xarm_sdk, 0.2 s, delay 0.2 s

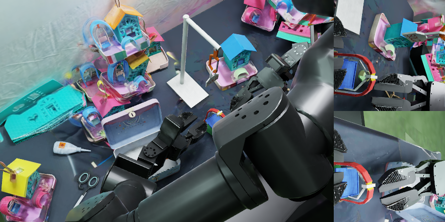R 188 -34 106, 13 81 -57, 99 -16 0, 15. L 260 66 98, 9 -91 -41, -100 -10 -1, 14. Camera -22 469 1084, 33 -33 -89, -70 -71 0
right.set_servo_cartesian([187.7, -33.6, 106.4, 179.9, -55.2, 81.0])
right.set_gripper_position(151)
left.set_servo_cartesian([260.4, 66.1, 98.3, -178.5, -65.7, -85.9])
left.set_gripper_position(144)

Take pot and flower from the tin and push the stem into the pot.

right.set_servo_cartesian([188.4, -37.3, 115.0, 179.8, -53.9, 77.5])
right.set_gripper_position(152)
left.set_servo_cartesian([259.5, 64.3, 100.4, -178.7, -66.2, -86.0])
left.set_gripper_position(159)
